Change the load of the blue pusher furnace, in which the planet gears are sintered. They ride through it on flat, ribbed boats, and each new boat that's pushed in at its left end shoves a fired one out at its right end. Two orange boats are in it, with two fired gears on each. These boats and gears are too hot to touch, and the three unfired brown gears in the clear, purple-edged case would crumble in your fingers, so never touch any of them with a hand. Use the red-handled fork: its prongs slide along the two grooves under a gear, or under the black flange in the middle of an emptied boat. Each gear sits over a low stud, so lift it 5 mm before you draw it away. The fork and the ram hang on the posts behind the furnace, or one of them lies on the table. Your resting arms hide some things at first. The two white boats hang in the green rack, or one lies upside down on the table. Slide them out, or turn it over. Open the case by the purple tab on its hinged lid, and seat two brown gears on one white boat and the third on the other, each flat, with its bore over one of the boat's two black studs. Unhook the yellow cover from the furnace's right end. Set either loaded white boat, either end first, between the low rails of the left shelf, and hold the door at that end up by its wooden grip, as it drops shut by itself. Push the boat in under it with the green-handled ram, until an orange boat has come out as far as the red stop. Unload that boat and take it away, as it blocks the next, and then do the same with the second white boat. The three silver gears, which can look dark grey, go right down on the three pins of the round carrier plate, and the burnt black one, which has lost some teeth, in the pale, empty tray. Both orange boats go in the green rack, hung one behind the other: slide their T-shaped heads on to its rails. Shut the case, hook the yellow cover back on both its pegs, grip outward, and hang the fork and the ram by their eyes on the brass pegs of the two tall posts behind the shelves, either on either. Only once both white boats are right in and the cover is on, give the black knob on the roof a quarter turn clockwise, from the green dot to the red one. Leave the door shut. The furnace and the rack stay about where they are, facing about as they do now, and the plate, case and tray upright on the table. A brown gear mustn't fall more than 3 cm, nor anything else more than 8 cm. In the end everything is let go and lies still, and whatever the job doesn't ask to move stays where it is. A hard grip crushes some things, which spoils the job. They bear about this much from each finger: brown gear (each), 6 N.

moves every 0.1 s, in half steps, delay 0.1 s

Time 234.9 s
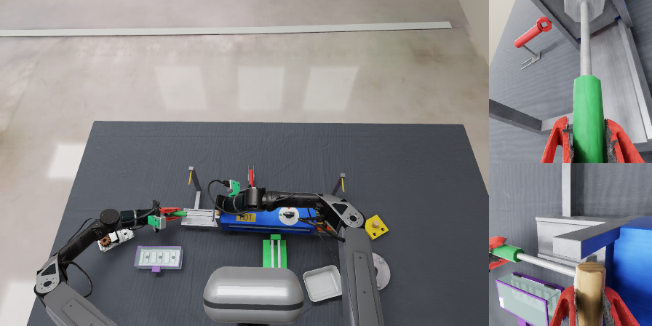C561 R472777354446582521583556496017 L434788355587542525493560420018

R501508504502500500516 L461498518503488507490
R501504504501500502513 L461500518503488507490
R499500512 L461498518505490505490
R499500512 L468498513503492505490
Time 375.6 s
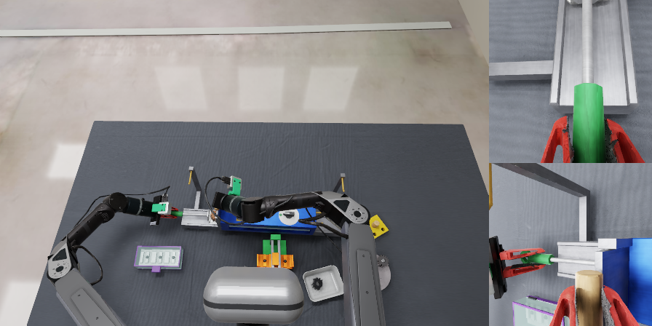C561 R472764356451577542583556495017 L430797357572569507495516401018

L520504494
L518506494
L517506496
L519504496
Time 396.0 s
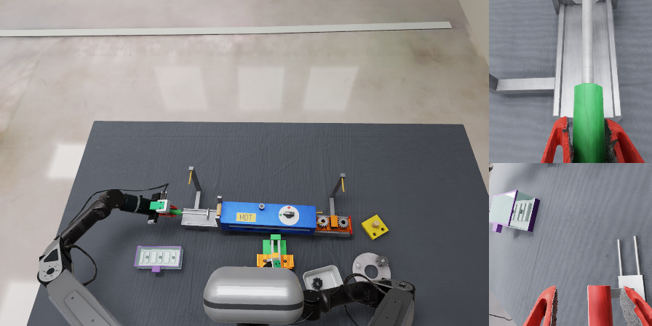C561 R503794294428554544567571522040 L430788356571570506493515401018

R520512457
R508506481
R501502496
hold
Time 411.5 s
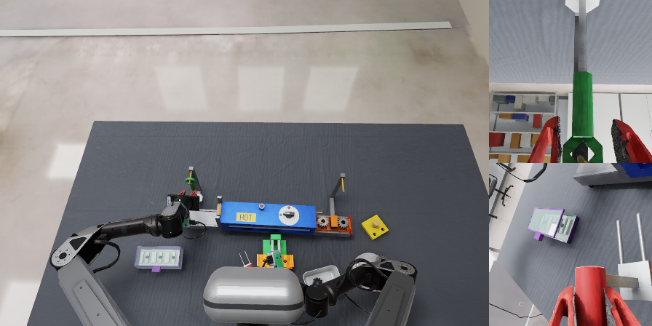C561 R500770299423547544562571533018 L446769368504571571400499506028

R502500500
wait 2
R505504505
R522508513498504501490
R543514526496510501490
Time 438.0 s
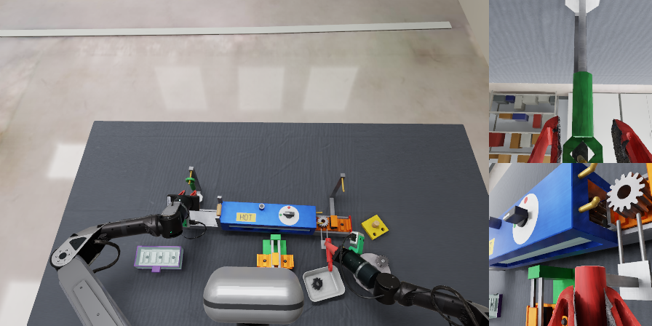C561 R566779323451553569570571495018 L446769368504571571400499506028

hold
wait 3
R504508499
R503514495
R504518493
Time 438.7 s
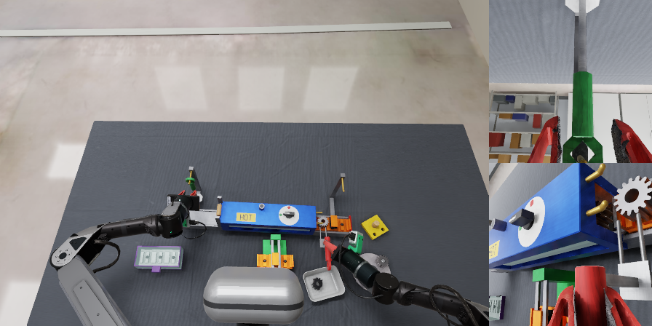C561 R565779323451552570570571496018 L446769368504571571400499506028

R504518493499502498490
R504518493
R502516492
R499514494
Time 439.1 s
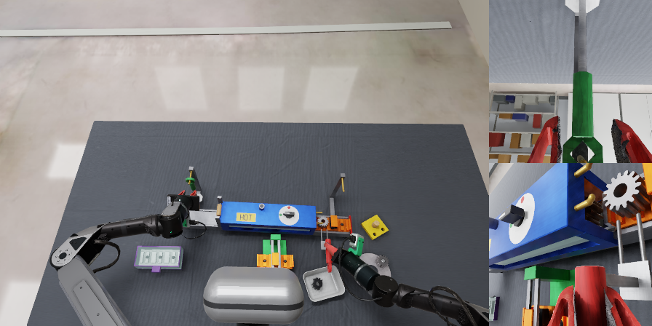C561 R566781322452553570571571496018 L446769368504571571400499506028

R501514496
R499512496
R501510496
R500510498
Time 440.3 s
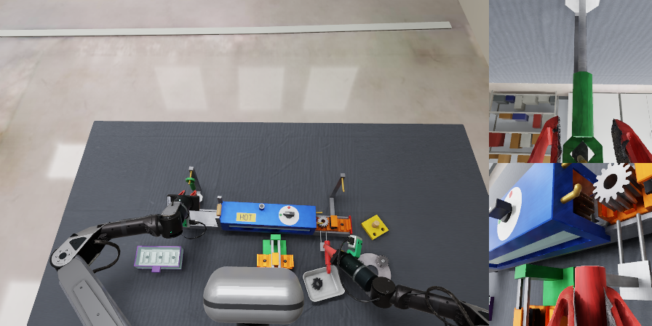C561 R566785322452553570571570495018 L446769368504571571400499506028

R501506506
R499506504
R498504501
hold
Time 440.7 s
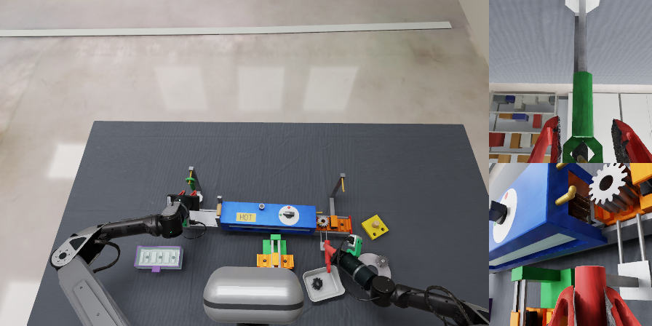C561 R566786323453553570571570494018 L446769368504571571400499506028

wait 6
R497504503
R495506505
R496504509
R499502512
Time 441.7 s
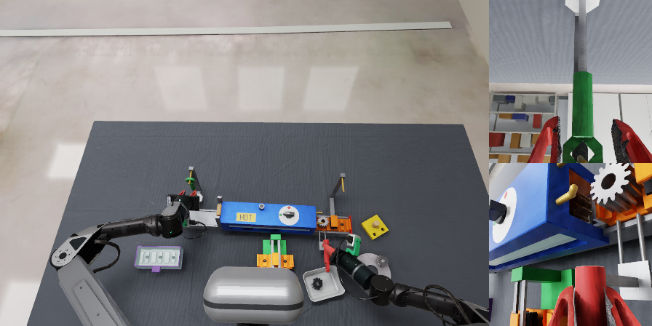C561 R566787324452553570571571495018 L446769368504571571400499506028

R501500515
R501498515
R499496512
R501496515
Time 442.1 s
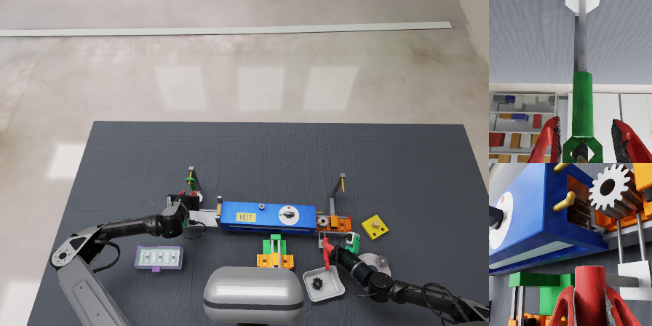C561 R566787326452553570571571494018 L446769368504571571400499506028

R500496518
R501496523
R499496520
R500496518
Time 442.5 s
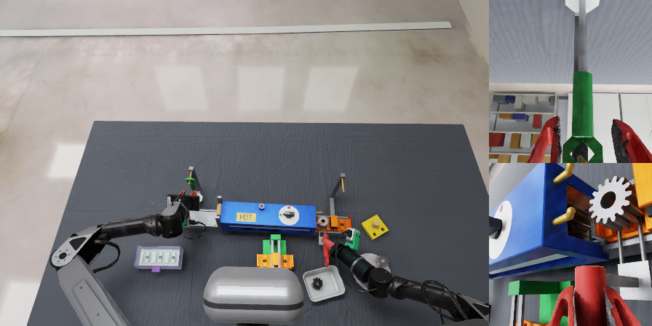C561 R566787329452554570571570494018 L446769368504571571400499506028

R500498518
R500498518
R499498512
R500496510
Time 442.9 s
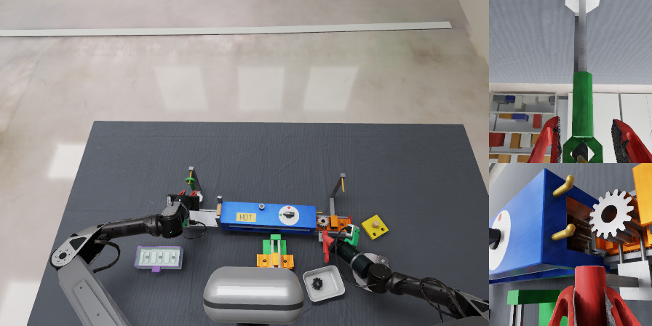C561 R566787332452554570571571494018 L446769368504571571400499506028

R501496513
R501498515
R499498512
R500498510
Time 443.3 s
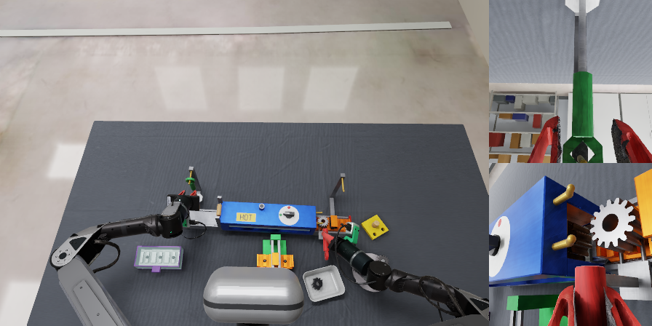C561 R566787334452553570571571494018 L446769368504571571400499506028

R499496506
R499496504
hold
hold
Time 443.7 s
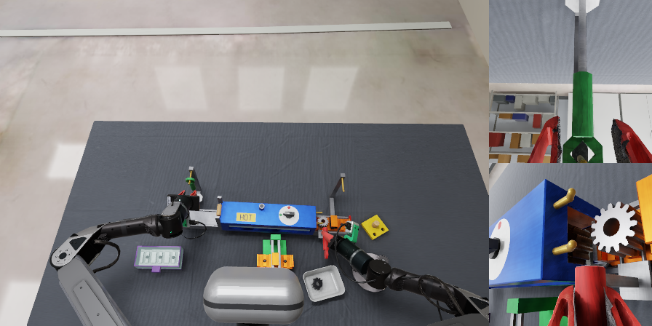C561 R566787335452553570571571494018 L446769368504571571400499506028

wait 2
R500490500
R502484499
R502480499
R499478498
R498480500
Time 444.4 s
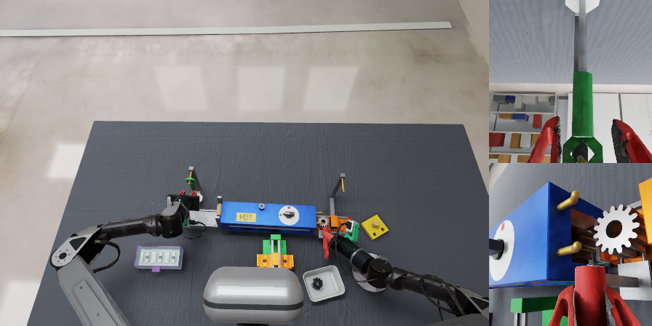C561 R566786335452554569570571493018 L446769368504571571400499506028

R501486502
R501492502
R500492502
R500492502
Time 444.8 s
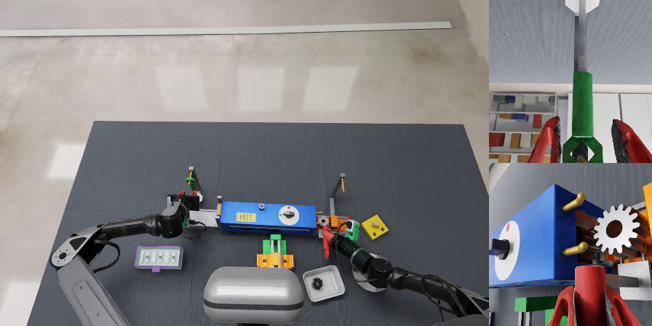C561 R566784335452554569570571493018 L446769368504571571400499506028

R500492502
R500494502
R500496500
hold
hold
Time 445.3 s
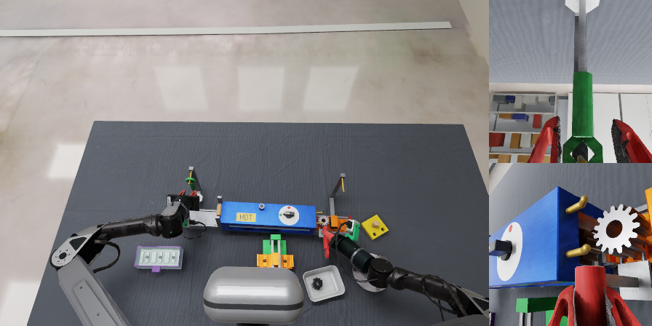C561 R566784335452554570570571494018 L446769368504571571400499506029

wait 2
R498496489
R499494479
R500498471
R503504468
R502504472
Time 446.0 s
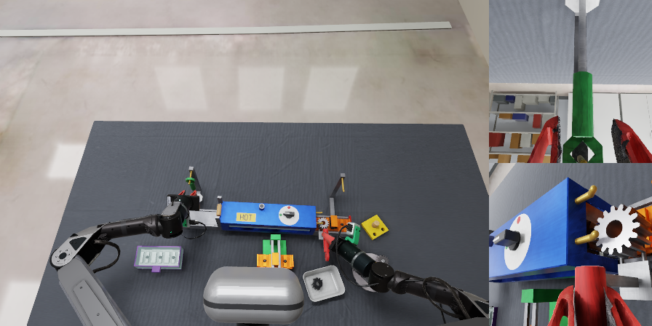C561 R565782330451553570571571496018 L446769368504571571400499506029

R500504471
R501504469
R502506472
R502506472
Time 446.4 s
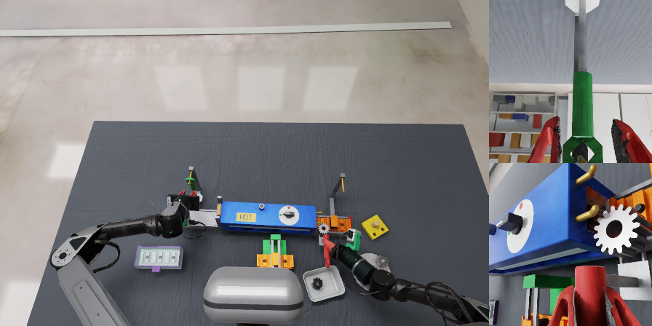C561 R565782326451553570571571496018 L446769368504571571400499506029

R502504472
R500504471
R502504476
R503504476
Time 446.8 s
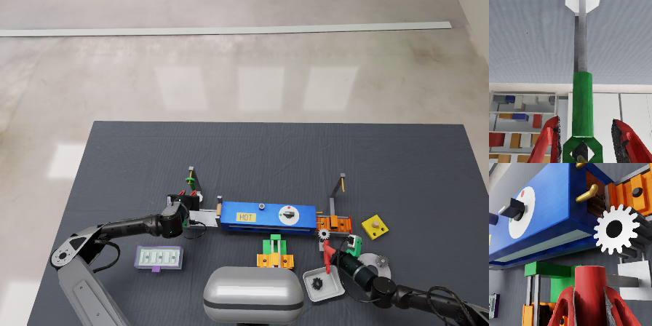C561 R565782321451553570571571496018 L446769368504571571400499506029

R503504478
R503504480
R501506486
R500494490
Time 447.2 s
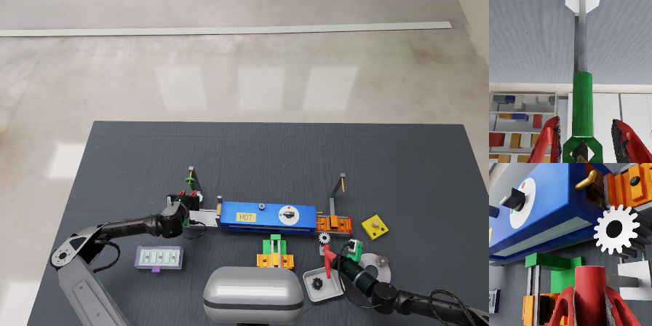C561 R565781317451553570571571496018 L446769368504571571400499506029

R502480492
R503478495
R505478495
R504478493
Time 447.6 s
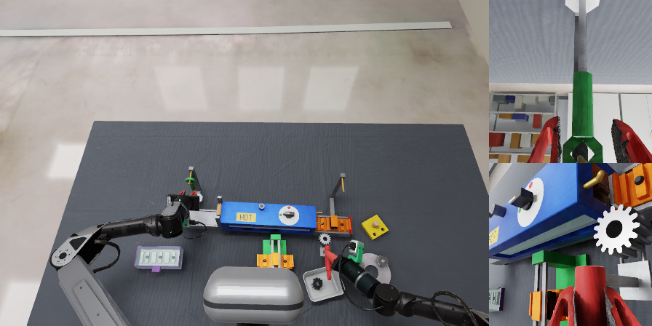C561 R565778316451553569570571495018 L446769368504571571400499506029

R501480494
R502492499
hold
hold
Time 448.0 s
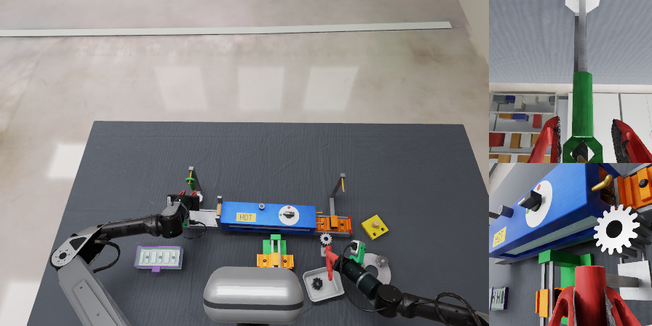C561 R564775315451553570570571495018 L446769368504571571400499506029

hold
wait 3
R504502499
R513508495498504500490
R527516490498510500490
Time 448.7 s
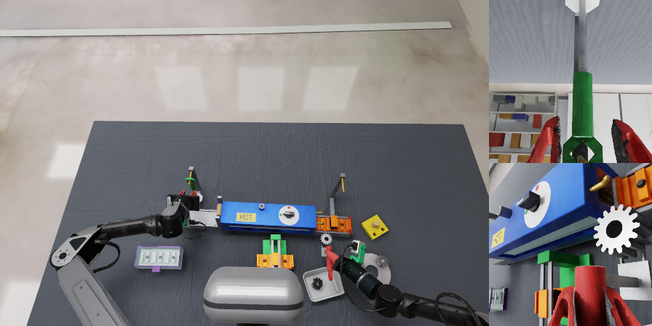C561 R565775315452553570570571494018 L446769368504571571400499506029

R541524483499514498490
R551530475499514496490
R559530468499516496490
R560528461499516496490
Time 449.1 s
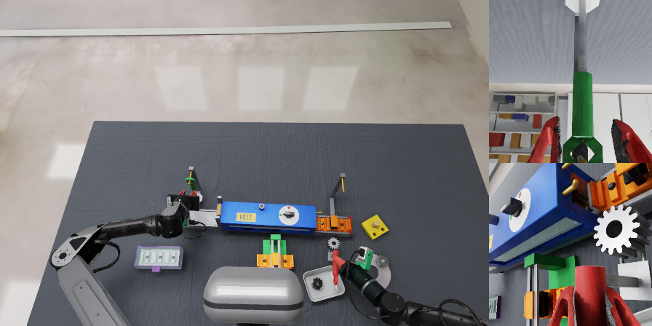C561 R573779311459553574570571488018 L446769368504571571400499506029

R560524454499514496490
R555520449499510496490
R551516446499508496490
R543510446499506496490
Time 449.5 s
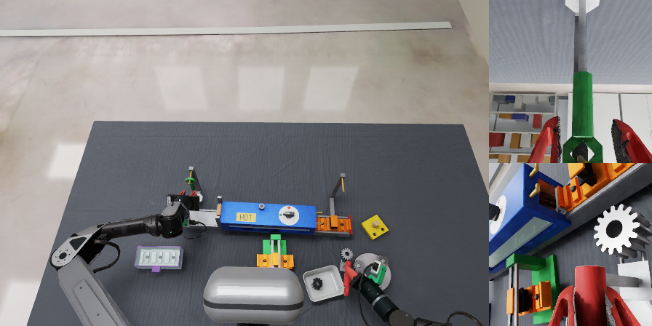C561 R582782303464553577569571484018 L446769368504571571400499506029

R536506449499502498490
R528502451
R522502458499498498490
R515500469
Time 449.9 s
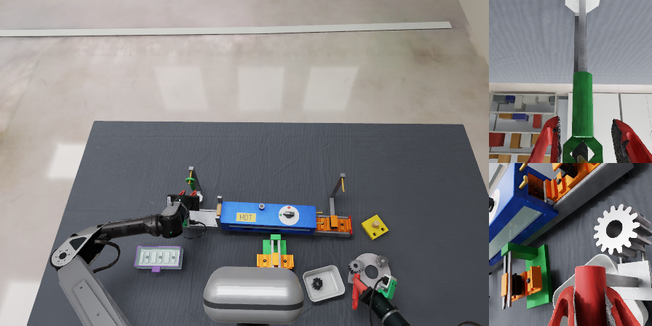C561 R587782292464553577568571483018 L446769368504571571400499506029

R513500480
R510500492
R507500497
R506500501
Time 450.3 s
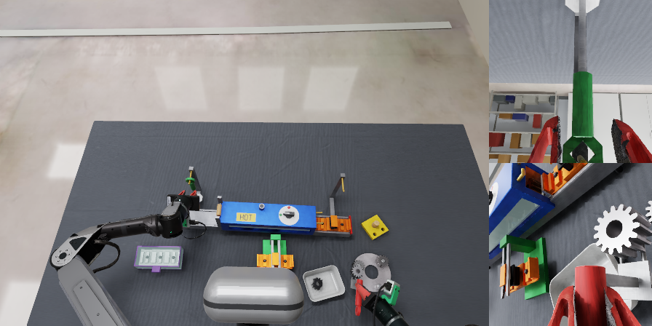C561 R588782290464554576569570483018 L446769368504571571400499506029

R506500501
R506500501
R506500501
R504500501
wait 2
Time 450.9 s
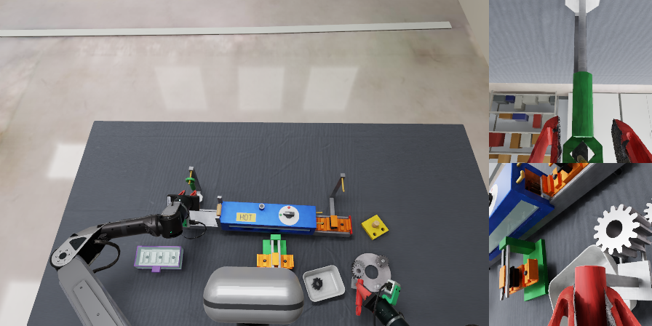C561 R588782290465553577569570483018 L446769368504571571400499506029

R514508493
R542524477499506498490
R570536457499510496490
R576538438499508498490
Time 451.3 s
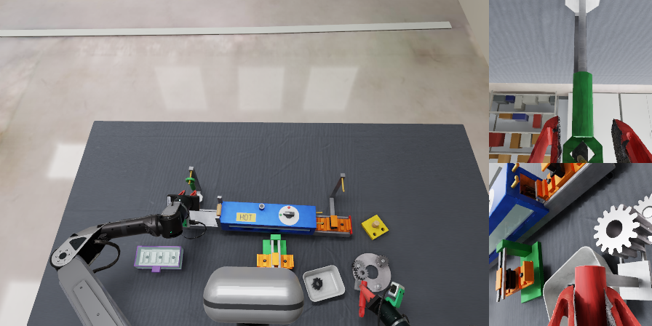C561 R596785287468552579568571481018 L446769368504571571400499506029

R563530432
R539518447496498499490
R516506475
R506502493
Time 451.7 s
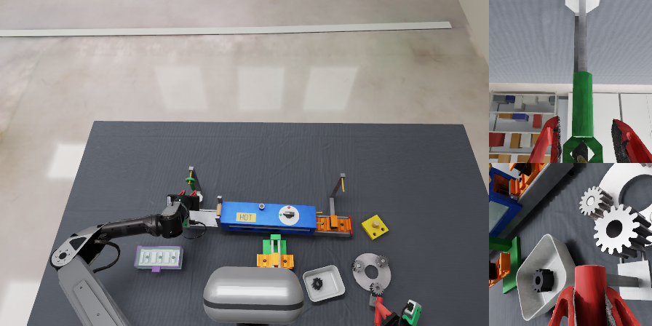C561 R604789276468554578568570479018 L446769368504571571400499506029

hold
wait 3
R505502505
R508504510
R509506512502500500490
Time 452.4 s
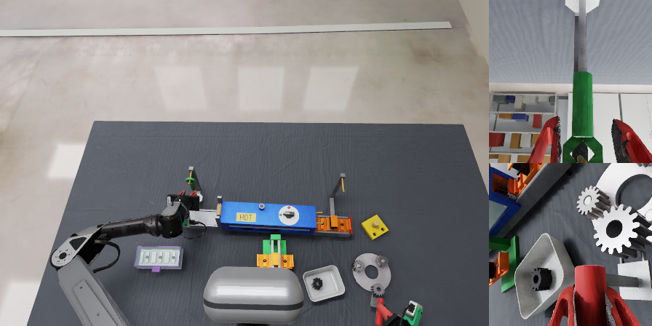C561 R605790277468554578568570479018 L446769368504571571400499506029

R510504510
R506504508
R504504507
R504504507
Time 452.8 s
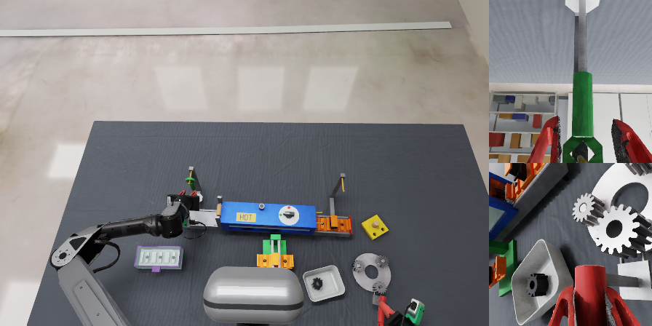C561 R607790278469554578568570479018 L446769368504571571400499506029

R503502507
R504502507
R504502507
R504502507
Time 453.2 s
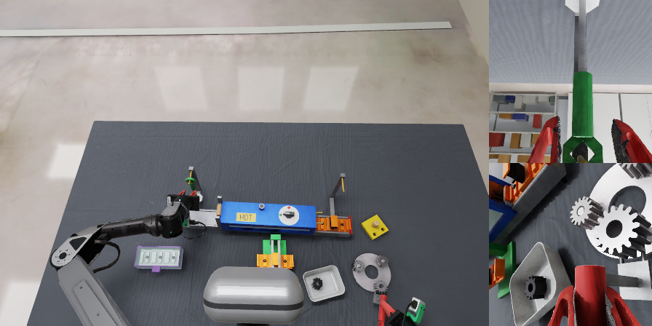C561 R608791279469554578568570479018 L446769368504571571400499506029

R503502505
R503502505502500500490
R505504505
R504502507
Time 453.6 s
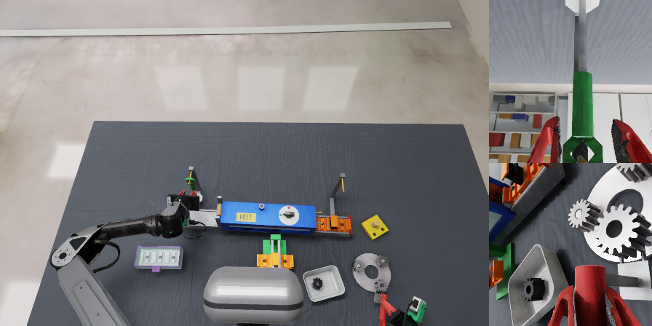C561 R609791280468553578568571479018 L446769368504571571400499506029

R501504506
R499506504
R500508502
R500508502
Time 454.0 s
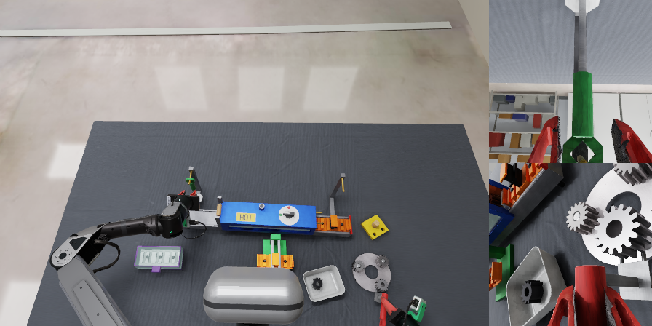C561 R609792280468553579568571480018 L446769368504571571400499506029

R500506502
hold
hold
hold
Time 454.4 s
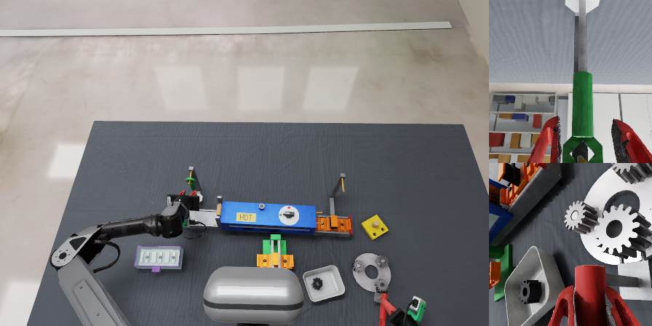C561 R610793281469553579568571480018 L446769368504571571400499506029

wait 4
R502500500
hold
hold
hold
R500502498
R502504499
R500506500
R500506500
R500506500
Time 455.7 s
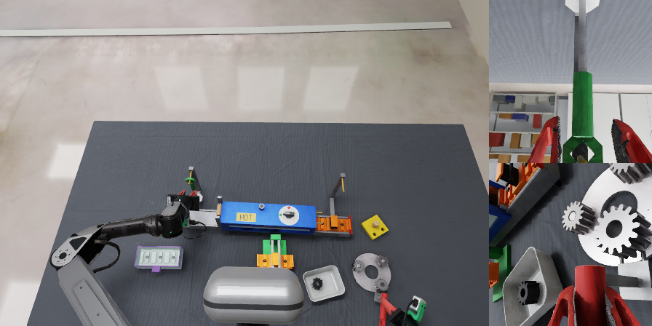C561 R610794281468553579568571480018 L446769368504571571400499506029

R500506500
R500508500
R500508500
R500504500
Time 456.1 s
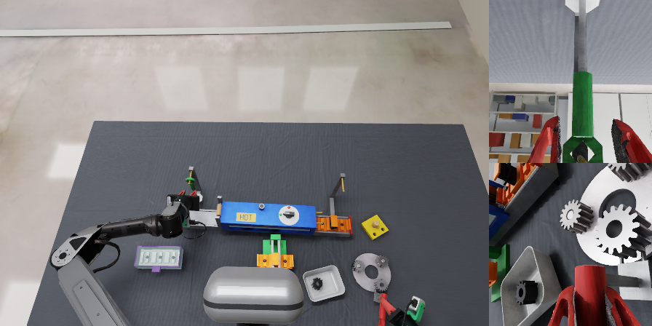C561 R610795281468553579568571480018 L446769368504571571400499506029

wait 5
R500508500
R500514500
R500518500
R500518500
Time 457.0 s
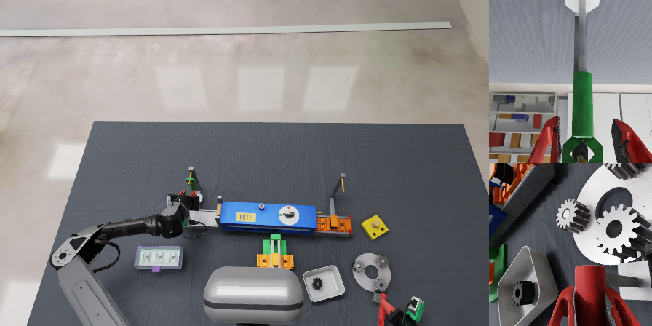C561 R610797281469553579567571479018 L446769368504571571400499506029

R498514500
R498510500
R500504500
hold
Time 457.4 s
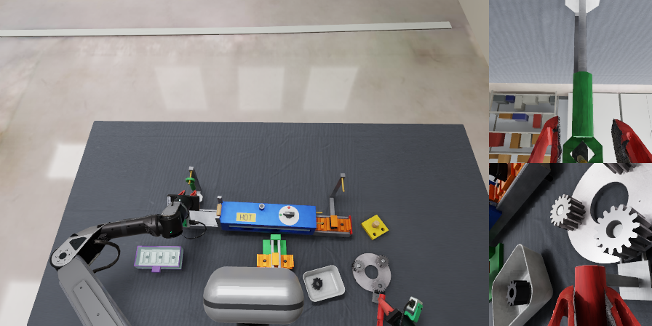C561 R610799280468553579567571479018 L446769368504571571400499506029

R496500489
R491500477
R490498479
R489500477
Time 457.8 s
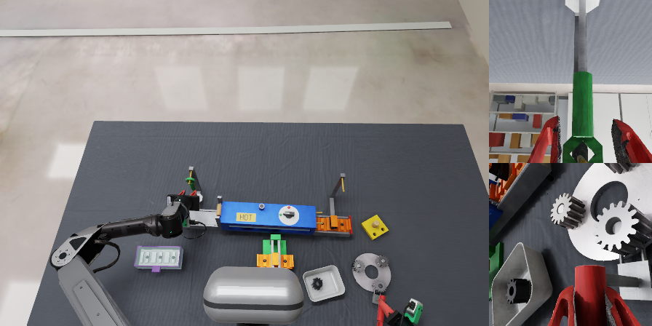C561 R609799278469553579568571479018 L446769368504571571400499506029

R488500473
R487500468
R485502466
R487502468
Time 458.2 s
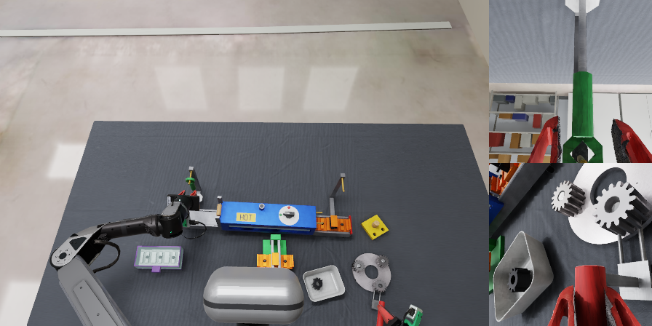C561 R608799274469552579568571480018 L446769368504571571400499506029

R487500468
R490500479
R495494487
R498486489
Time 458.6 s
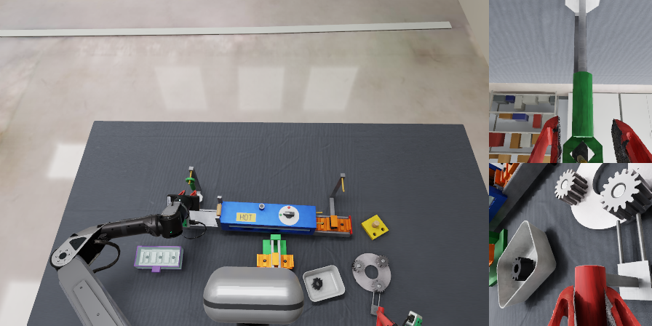C561 R606798270469552580568571481018 L446769368504571571400499506029

R500478492
R503476495
R503476497
R501476496
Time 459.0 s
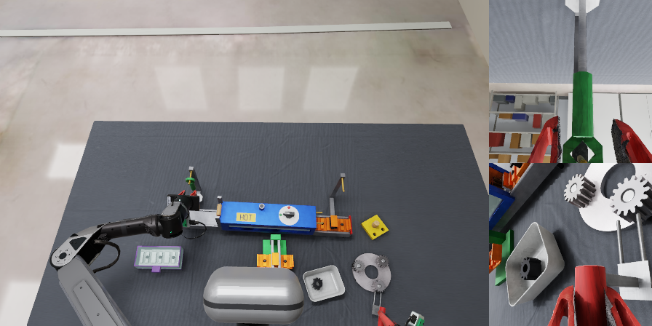C561 R606794270468551580568571481018 L446769368504571571400499506029

R503478505
R506482512
R507486514
R507486516
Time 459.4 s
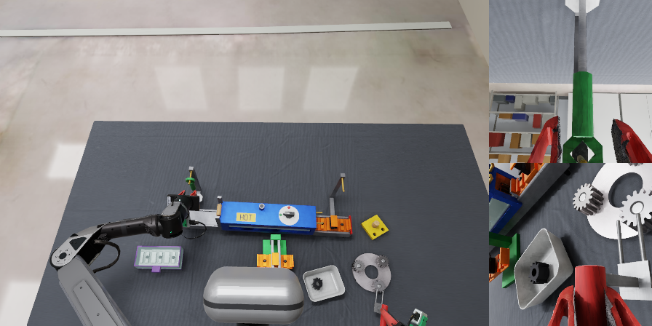C561 R607789272468551580568571481018 L446769368504571571400499506029

R504492509
hold
R501504496
R501504496
